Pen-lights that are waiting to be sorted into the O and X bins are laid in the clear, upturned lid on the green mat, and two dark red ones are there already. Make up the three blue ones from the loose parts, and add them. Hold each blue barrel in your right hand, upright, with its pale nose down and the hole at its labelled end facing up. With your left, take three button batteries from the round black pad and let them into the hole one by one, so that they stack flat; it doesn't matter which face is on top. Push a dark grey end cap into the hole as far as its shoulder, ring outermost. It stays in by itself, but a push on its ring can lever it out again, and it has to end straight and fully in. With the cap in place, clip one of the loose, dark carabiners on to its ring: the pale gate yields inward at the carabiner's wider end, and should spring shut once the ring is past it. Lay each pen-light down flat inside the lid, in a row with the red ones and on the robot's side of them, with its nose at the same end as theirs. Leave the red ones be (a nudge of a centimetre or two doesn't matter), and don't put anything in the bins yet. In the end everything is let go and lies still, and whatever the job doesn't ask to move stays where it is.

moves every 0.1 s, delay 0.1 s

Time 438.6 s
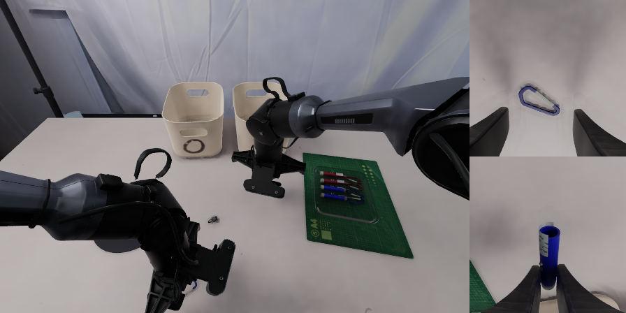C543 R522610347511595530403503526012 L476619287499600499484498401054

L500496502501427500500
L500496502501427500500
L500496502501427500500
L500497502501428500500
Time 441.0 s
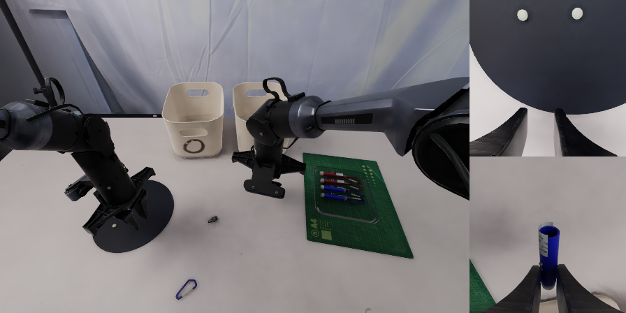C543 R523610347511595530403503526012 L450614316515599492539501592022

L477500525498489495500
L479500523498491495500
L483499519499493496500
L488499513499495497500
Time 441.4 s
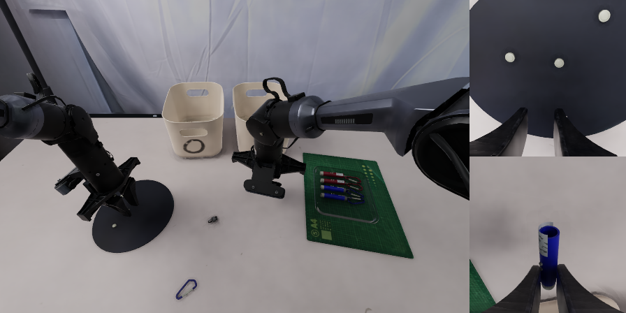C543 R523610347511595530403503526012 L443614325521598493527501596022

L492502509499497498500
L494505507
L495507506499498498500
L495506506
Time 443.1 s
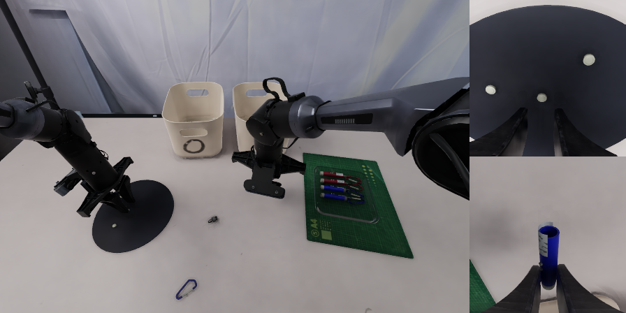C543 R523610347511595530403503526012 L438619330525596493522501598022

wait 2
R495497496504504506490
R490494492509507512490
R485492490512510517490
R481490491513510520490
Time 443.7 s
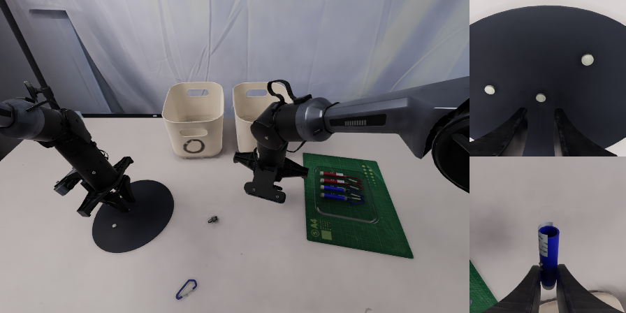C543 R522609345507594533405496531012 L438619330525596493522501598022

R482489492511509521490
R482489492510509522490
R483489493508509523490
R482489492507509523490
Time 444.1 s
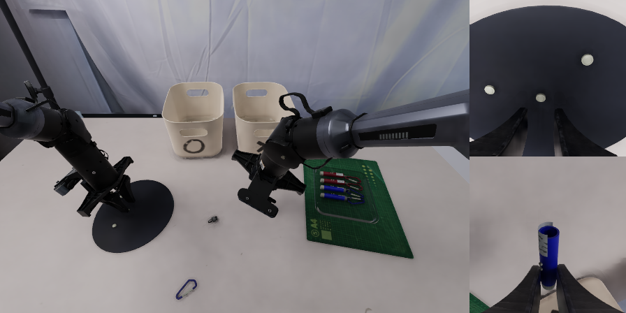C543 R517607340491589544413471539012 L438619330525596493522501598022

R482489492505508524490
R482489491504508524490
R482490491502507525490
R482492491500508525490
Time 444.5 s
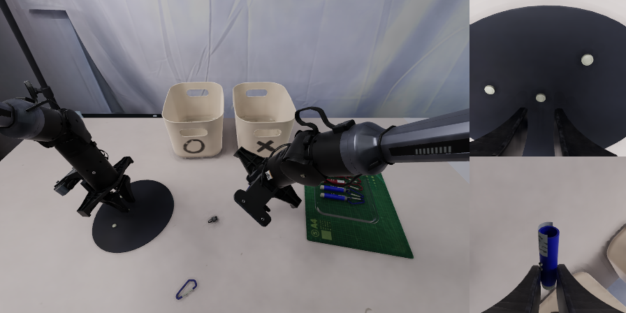C543 R512604337474583550427449546012 L438619330525596493522501598022

R482493491499507525490
R483494491497508525490
R483495491495508525490 L500507498
R482496491493507525490 L499514497
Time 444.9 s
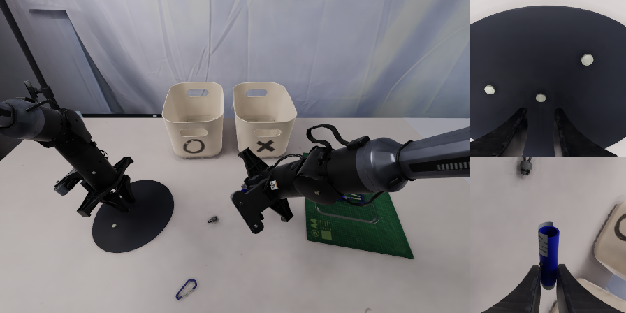C543 R508603333459575551447434553012 L438619330525596493522501598022

R482497490491505525490 L499517497
R484499490490505524490 L500517497
R486502491488506523490 L500511497
R487505491487505522490 L500507497
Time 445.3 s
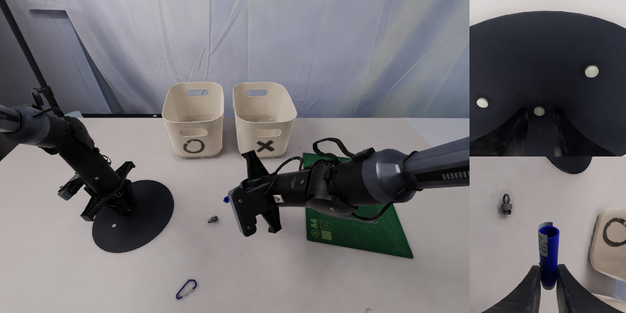C543 R503602329444567548468429562012 L438623330525597493522501598022

R488508491485505521490 L500505496499500500489
R488509491484505521490 L501505495498500500489
R488509491483505520490 L501505497499500500491
R488509491483504519490 L501505499
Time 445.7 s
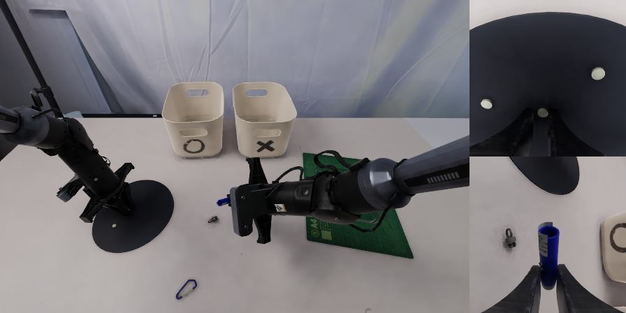C543 R499604326433560543489435575012 L438624329526596492521502598011

R489509491482504518490 L501505500500500501491
R489510491481504518490 L501505500501500501493
R490509491481504518490 L501492501501500501494
R490509491480503518490 L501478502501500501494
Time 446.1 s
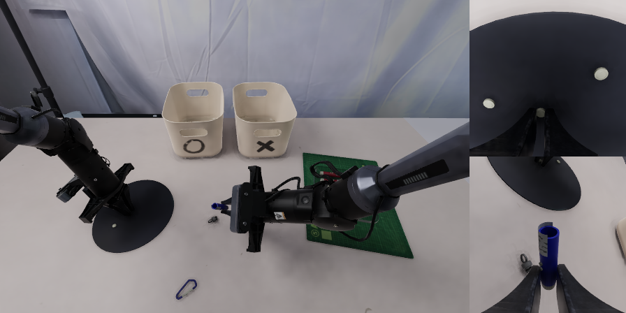C543 R495607322424554535504449586012 L438624329526596492521503598007

R491508491481503516490 L513470498500500501494
R492507492482502515490 L523465494
R493506494486502512490 L525472489
R494505494487501511490 L528476486
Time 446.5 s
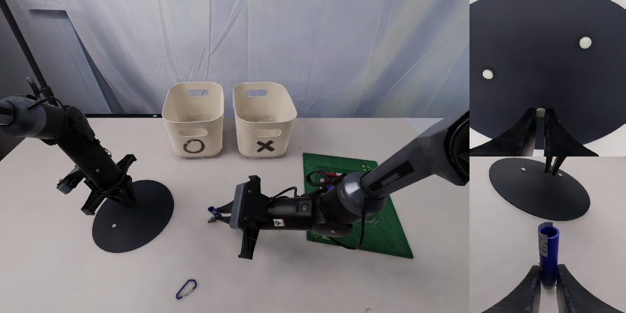C543 R492609319417547529514469594012 L442616330525597494521501598007

R494505494487501511490 L531478485
R494505495486501511490 L534478484
R494505495485501512490 L536479482
R494504496485501512490 L536480481
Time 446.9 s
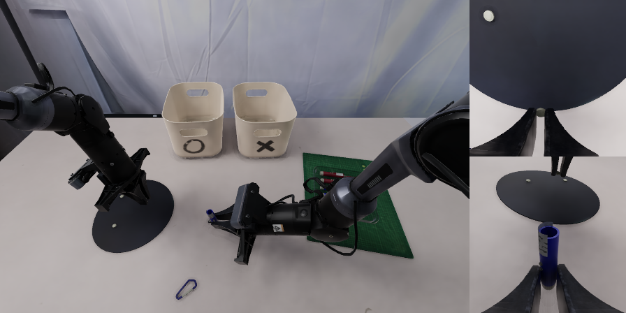C543 R490612317413543524519484597012 L453610327525597494521500598007

R493502497486501512490 L535480481
R495500499491500508490 L534479482
R497499501495500505490 L535478484
R498498502498500503490 L534478485
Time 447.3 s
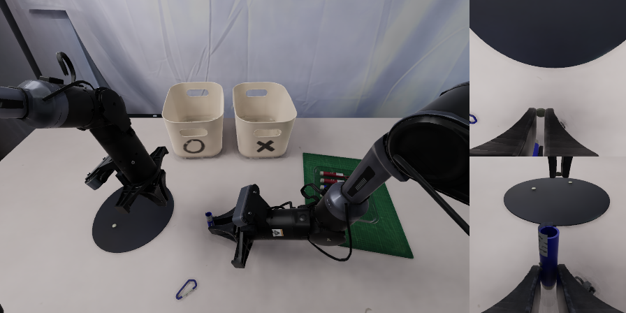C543 R488613315410538520521499598012 L466604322526596493521501598007

R499499502 L535479484
R499499502 L534480484
R499499502 L532481485
R499499502 L520486489
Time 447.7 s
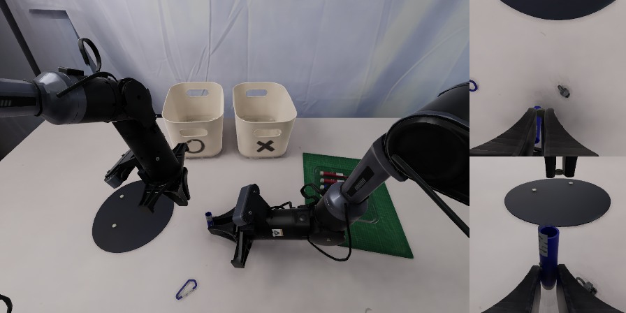C543 R488613315409537520521500598012 L479599318525596493521501598007

R500499502 L516491491
L515495492
L515496493
L513498494
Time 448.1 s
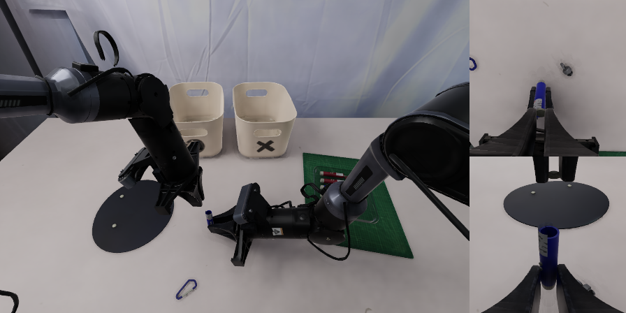C543 R488612316409536520521501598012 L486596316525596494521501598007

L510500495
L507502496
L505504497
L504505498
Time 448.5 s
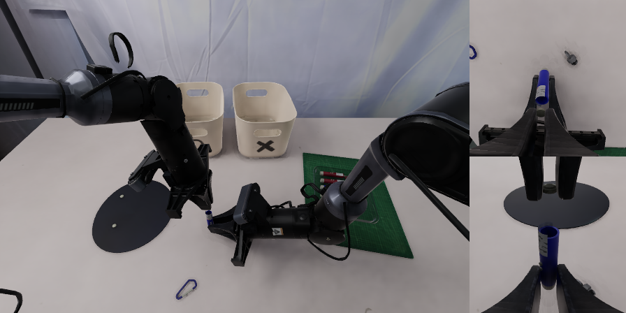C543 R488613316409536519521501598012 L490597314525597492521502598007

L504505499
L504505499
L502504499
hold
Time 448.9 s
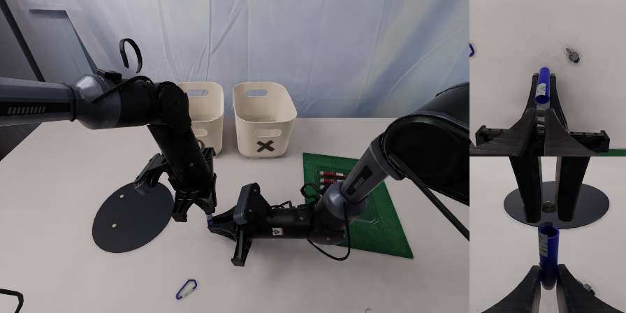C543 R488613316409536519521501598012 L492599314525597492521503598007

L498500499
L498500499
L498500499
L498500499
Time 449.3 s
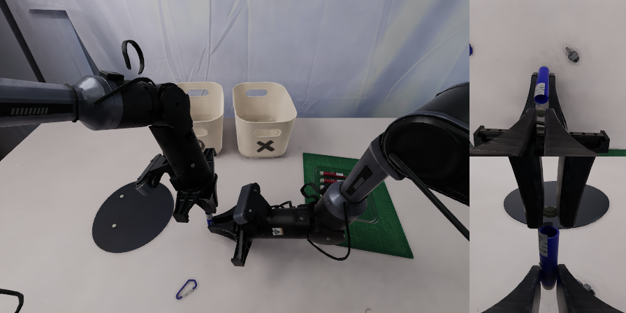C543 R488613316409536519521501598012 L492599314525597492521502598007

L498500499
hold
hold
hold
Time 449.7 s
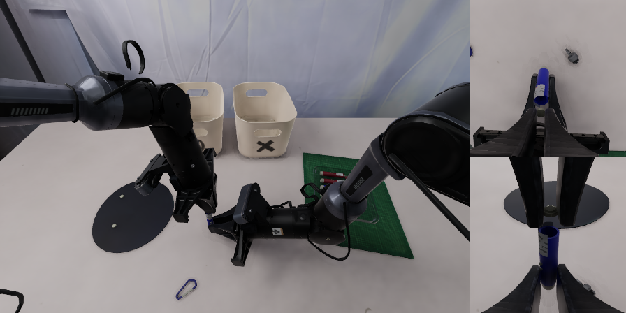C543 R488613316409536519521501598012 L492599314524597493521502598007

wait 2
L500502499
L501505499
L501506499
L501506500
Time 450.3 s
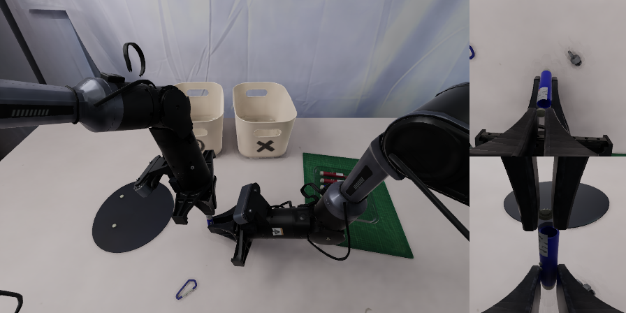C543 R488613316409536519521501598012 L492600313523597492521503598007

L501507501
L501506501
L502504501
L502503500
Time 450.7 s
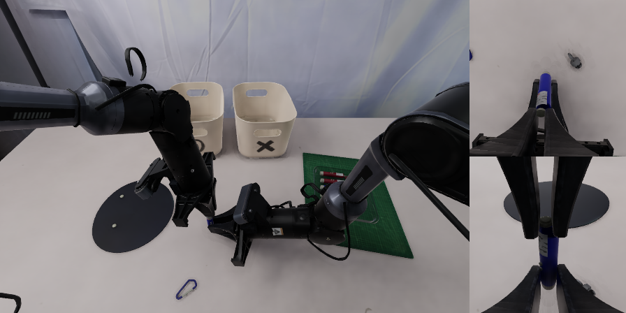C543 R488613316409536519521501598012 L491601314523597493520502598007

L502502500
L502502500
L501502500
L501502500
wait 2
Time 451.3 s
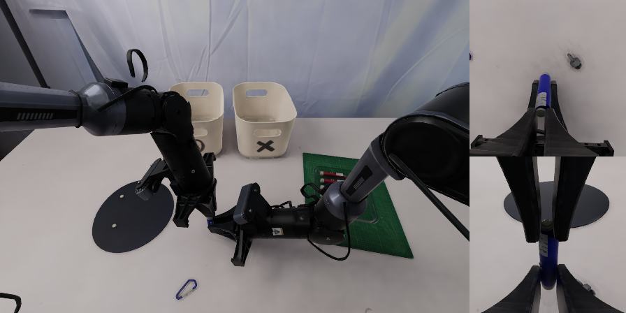C543 R488613316409536519521501598012 L492602314523597493521502598007

hold
hold
hold
L500500500500500500514
L500500500500500500507
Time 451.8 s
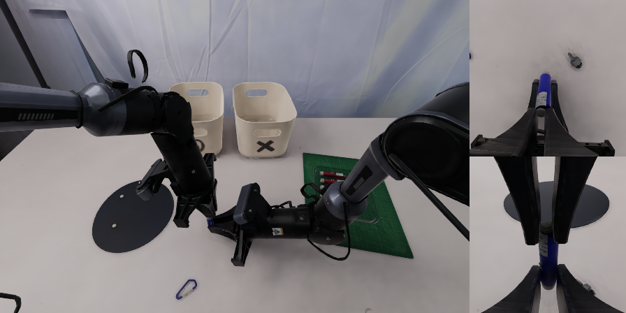C543 R488613316409536519521501598012 L492602314524597492521502598009

hold
hold
hold
hold
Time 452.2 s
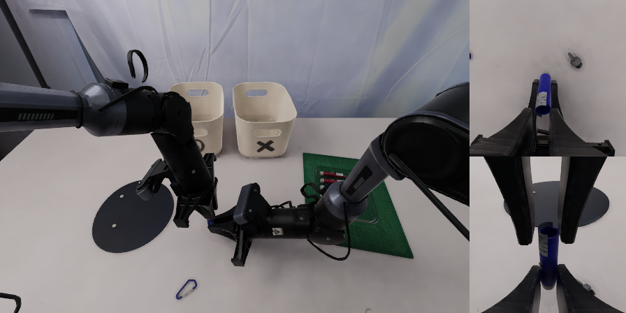C543 R488613316409536519521501598012 L492602314524597492521502598014

hold
L492495502501500500500
L484489504
L471490506503501499500
L462492509504501499500
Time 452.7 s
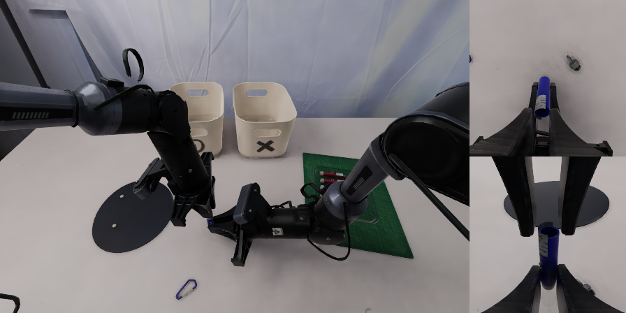C543 R488613316409536519521501598012 L489601314524597494521501598014

L463496506503502500500
L463502505
L461506504501502501500
L459509504
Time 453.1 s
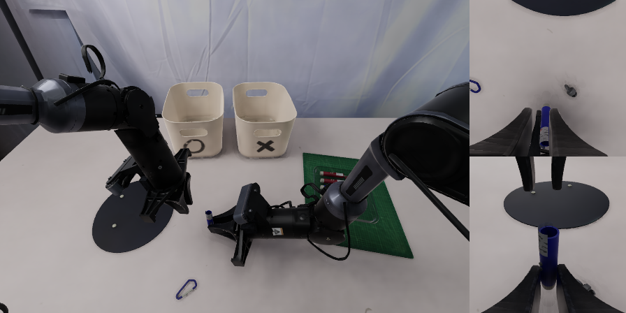C543 R488613316409536519521501598012 L477601316524597494523500597014

L459509505500501501507
L459509505500500500507
L459510505
L459511505
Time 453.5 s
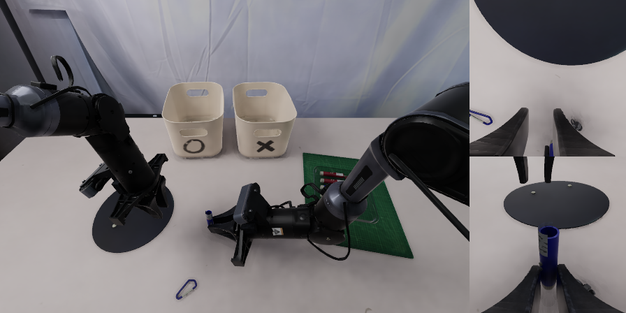C543 R488613316409536519521501598012 L463605317523597493523502597020

L459511505500500500500
L459512504
L459513504500499500500
L461513503
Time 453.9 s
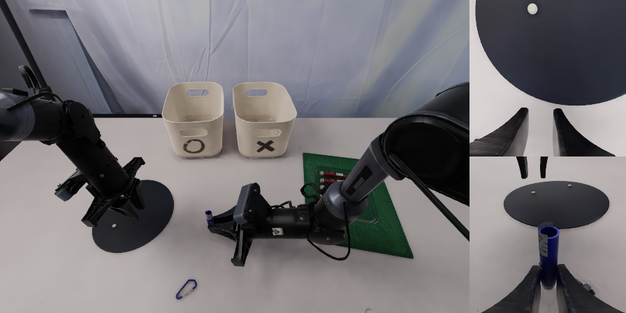C543 R488613316409536519521501598012 L450609318524597493523502597020

L467511503500499499500
L473509502
L482506501
L488508500
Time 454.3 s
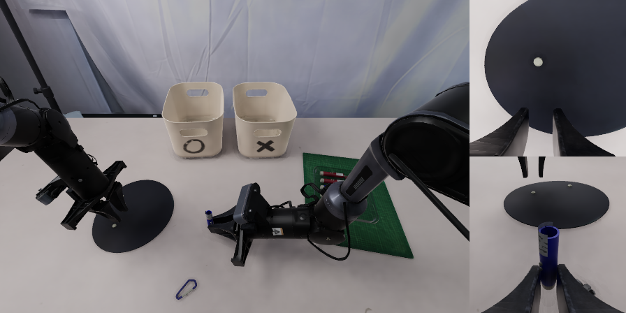C543 R488613316409536519521501598012 L439613319524597494522501598020

L491510500
L492511501
L493510501
L494508501
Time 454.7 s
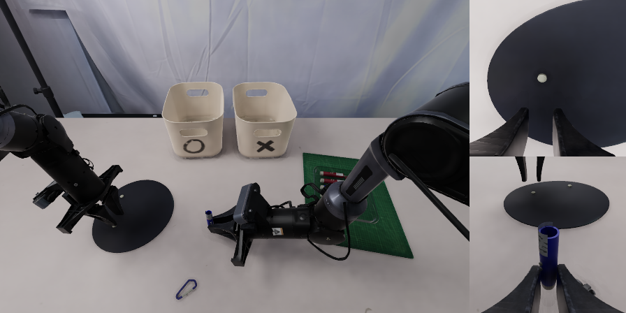C543 R488613316409536519521501598012 L436616319525597493522502598020

L494508500
L494508500
L494507500
L496505500
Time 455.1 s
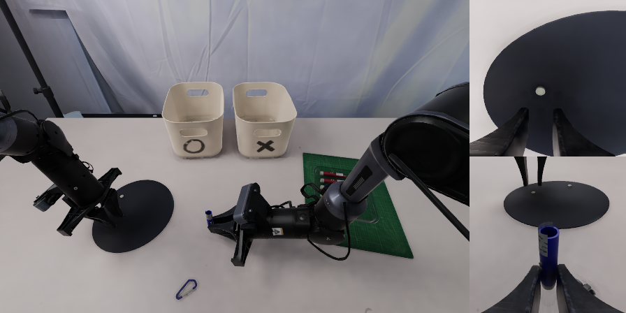C543 R488613316409536519521501598012 L435618319525597493522501598020

L498502500
hold
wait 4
L498507498
L498514497
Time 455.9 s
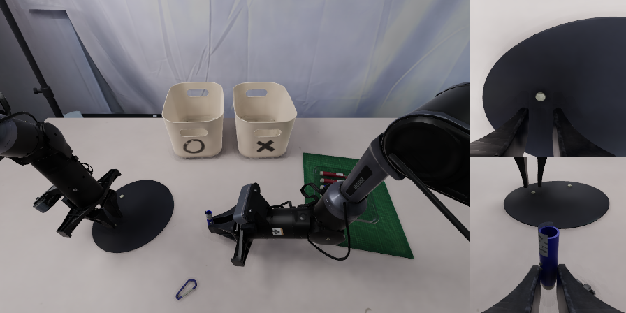C543 R488613316409536519521501598012 L434619319525597493522501598020

L499517498
L499515500
L499509501
L500505501
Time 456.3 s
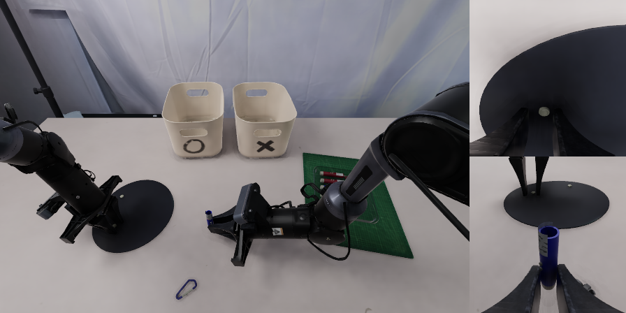C543 R488613316409536519521501598012 L434624318525597493521501598020

L500505499499500500490
L500505499499500500490
L500505500499500500491
L500505502
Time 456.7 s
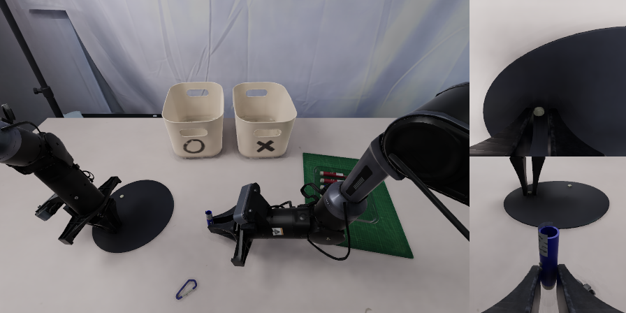C543 R488613316409536519521501598012 L434624318526596492521502598011

L500505503501500501491
L500505504501500501493
L501491505501500501494
L501477505501500501494
